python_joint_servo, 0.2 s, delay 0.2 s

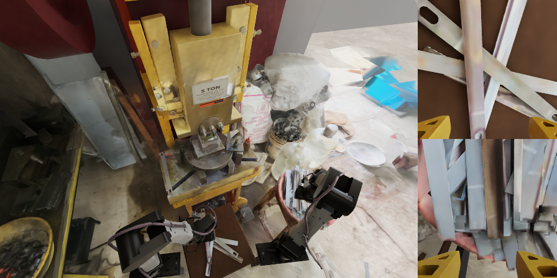R joints -44 115 57 -28 1 -18, 236 -503 652, 5 -5 -100, -43 -90 2, 38. L joints -64 95 25 -6 1 -67, 107 57 652, 10 -23 -97, 5 -97 23, 54. Camera -64 29 1603, 64 -4 -77, -9 -100 -3
right.servo_j([-0.772, 2.013, 0.991, -0.481, 0.010, -0.322])
right.gripper.move(0.038)
left.servo_j([-1.116, 1.654, 0.432, -0.103, 0.016, -1.175])
left.gripper.move(0.054)

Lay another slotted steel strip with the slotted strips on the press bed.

left.servo_j([-1.121, 1.734, 0.473, -0.101, 0.019, -1.182])
